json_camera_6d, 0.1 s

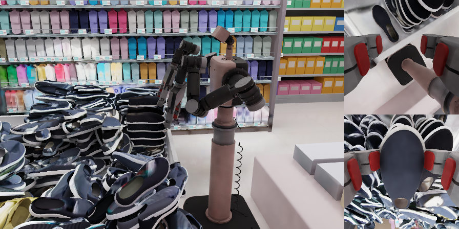R -91 -77 2030, -38 88 29, 10 35 -93, 69. L -5 44 1800, -16 76 63, 46 -51 73, 85. Camera 1015, 0 -94 -34
{"right": {"position": [-0.091, -0.077, 2.030], "rotation": [0.920, 0.323, 0.223, 0.104, 0.347, -0.932], "gripper": 0.069}, "left": {"position": [-0.005, 0.044, 1.800], "rotation": [-0.876, -0.403, 0.266, 0.455, -0.508, 0.731], "gripper": 0.085}}

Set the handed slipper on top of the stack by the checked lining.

{"right": {"position": [-0.098, -0.071, 2.034], "rotation": [0.925, 0.310, 0.218, 0.100, 0.356, -0.929], "gripper": 0.020}, "left": {"position": [-0.005, 0.044, 1.800], "rotation": [-0.876, -0.403, 0.266, 0.455, -0.508, 0.731], "gripper": 0.086}}
